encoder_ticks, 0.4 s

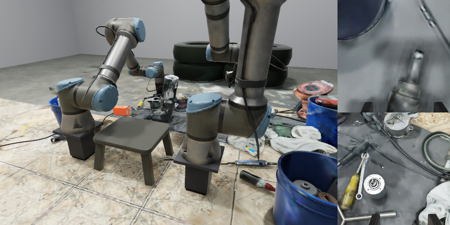R joints -88 -88 -132 -25 103 -24, 489 -360 305, 43 23 -87, 47 -88 0, 49. L joints -87 -142 -83 -47 84 117, 706 167 37, -6 -13 -99, -91 41 0, 63. Camera -655 -435 620, 85 34 -40, 37 -93 0
1045,1048,543,1764,3214,1778,49,1053,430,1105,1511,3000,3376,63

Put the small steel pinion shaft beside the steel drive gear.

1045,1048,543,1764,3214,1778,50,1054,455,1107,1483,3000,3378,63
